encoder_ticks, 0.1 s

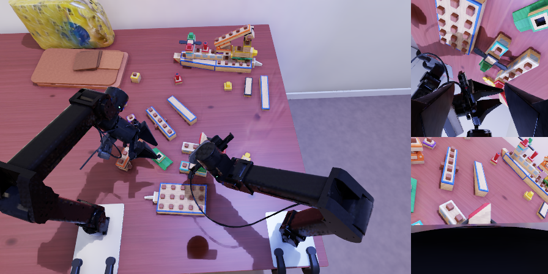R joints 59 83 41 2 31 -5, 265 -25 105, 77 31 -55, 57 -72 39, 31. L joints -15 84 67 -73 45 -125, 204 126 171, -17 -67 -72, 89 20 -40, 59. Camera -110 -43 851, 47 2 -88, 4 -100 0
2723,2994,2520,2066,2396,1994,31,1874,3009,2805,1215,2557,625,59

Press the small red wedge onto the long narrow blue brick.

2780,2973,2508,2111,2417,1939,0,1890,3051,2820,1169,2618,629,59
